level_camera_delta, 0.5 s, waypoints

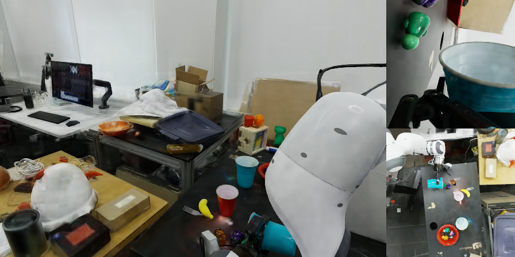R 213 495 503, 64 4 77, -10 -99 14, 87. Camera 588, 0 35 94, 100 -1 0

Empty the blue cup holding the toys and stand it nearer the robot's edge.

R517498496534506553500
